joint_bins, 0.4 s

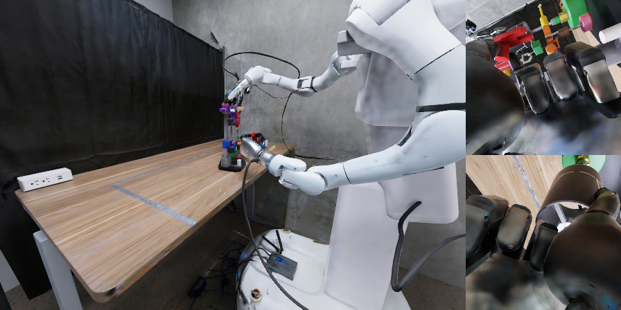R joints 1 -53 -47 -98 -16 19 55, 592 -113 279, -3 4 -100, -82 -57 0, 81, tips -34 -117 246, -33 -217 246, -5 -143 145, 21 -137 143, 37 -147 131. L joints 95 7 3 -102 -7 -38 -18, 351 81 186, 26 -93 26, 95 19 -26, 12, tips -39 156 227, -40 181 227, -20 155 132, 0 156 130, 15 166 116. Camera 20 779 294, 52 -82 -26, -84 -54 0

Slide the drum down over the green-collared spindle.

125 128 127 129 125 129 124 101 128 128 128 128 128 128 128 128 128 128 128 128 128 128 128 128 128 128 128 128 128 128 0 128 128 128 128 128 128 128 128 128 128 128 128 128 128 128
